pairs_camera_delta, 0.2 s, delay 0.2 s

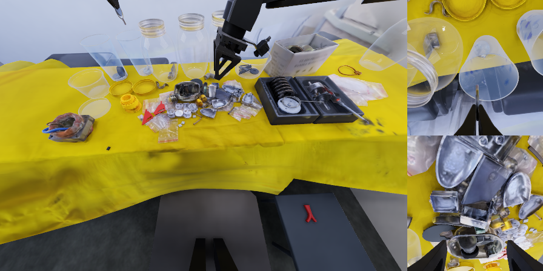R 44 -197 349, -30 60 74, 1 78 -63, 55. L -242 -362 309, 8 40 91, -98 -12 14, 2. Base. Camera 289, -1 -50 -87

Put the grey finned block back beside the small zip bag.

R: position x=+0 y=+0 z=+0 grip=+1 | L: position x=-3 y=-10 z=+8 rotation rx=+0.7 ry=-1.7 rz=+1.1 grip=-2
